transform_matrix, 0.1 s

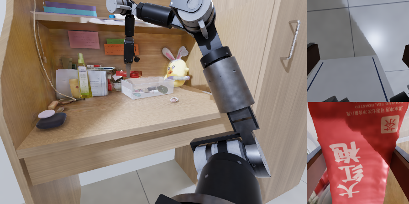R 582 -650 125, 21 -13 -97, -58 78 -23, 51. L 328 266 -100, 0 6 -100, -71 70 4, 74. Base. Head -62 17. Camera 92 -40 215, 46 -83 -31, -87 -49 -1
right matrix: -0.790 -0.575 0.211 0.582 -0.606 0.784 -0.133 -0.650 -0.089 -0.233 -0.968 0.125; gripper: 0.051
left matrix: -0.704 -0.710 0.004 0.328 -0.709 0.703 0.055 0.266 -0.042 0.036 -0.998 -0.100; gripper: 0.074
base: 0.000 0.000 0.000
head: -1.081 0.299

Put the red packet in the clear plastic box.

right matrix: -0.749 -0.612 0.255 0.567 -0.658 0.731 -0.181 -0.709 -0.076 -0.304 -0.950 0.125; gripper: 0.044
left matrix: -0.704 -0.710 0.006 0.328 -0.709 0.703 0.055 0.266 -0.043 0.034 -0.998 -0.100
head: -1.078 0.299
